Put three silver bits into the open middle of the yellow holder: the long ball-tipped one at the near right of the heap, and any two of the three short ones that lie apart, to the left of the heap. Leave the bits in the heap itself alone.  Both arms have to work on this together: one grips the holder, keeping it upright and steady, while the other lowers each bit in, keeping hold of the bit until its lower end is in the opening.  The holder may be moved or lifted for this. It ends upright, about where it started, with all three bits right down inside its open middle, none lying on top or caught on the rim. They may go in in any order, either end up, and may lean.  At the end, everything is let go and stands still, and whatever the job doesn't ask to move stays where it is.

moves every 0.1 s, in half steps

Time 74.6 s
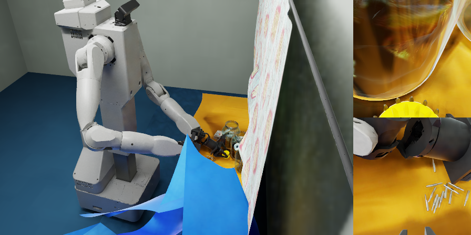C534 R527791597539557573588501453011e401735546 L578822616582551476473499404045e459758699 E500544

L504504499
L507504508
L502504506
L501504502
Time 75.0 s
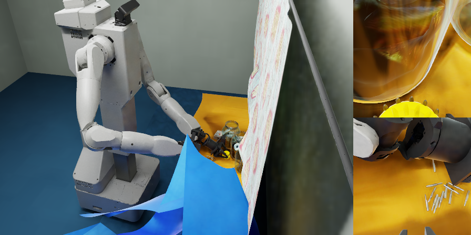C534 R527791597539557573588501453011e401735546 L579822616583551476472499404045e460758700 E500544

L501502502
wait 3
L499504503
hold
hold
L500502500500500500528
L500502500500500500528
L501502502500500500521
